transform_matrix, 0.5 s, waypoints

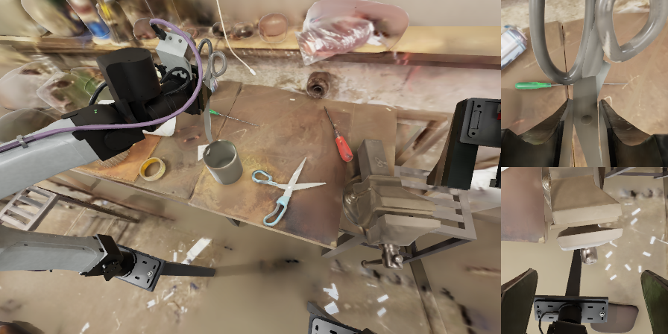R 277 -352 301, 48 2 -88, 2 -100 -1, 87. L 438 146 270, 96 -11 -26, -15 -98 -14, 20. Camera 89 -127 590, 44 25 -86, 28 -95 -14
right matrix: 0.878 0.019 0.478 0.277 0.011 -1.000 0.020 -0.352 0.478 -0.012 -0.878 0.301; gripper: 0.087
left matrix: 0.245 -0.145 0.959 0.438 -0.168 -0.980 -0.106 0.146 0.955 -0.135 -0.264 0.270; gripper: 0.020

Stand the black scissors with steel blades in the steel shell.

right matrix: 0.878 0.020 0.478 0.277 0.012 -1.000 0.020 -0.352 0.478 -0.012 -0.878 0.301
left matrix: 0.231 -0.081 0.970 0.417 -0.057 -0.996 -0.070 0.143 0.971 -0.039 -0.235 0.211; gripper: 0.000
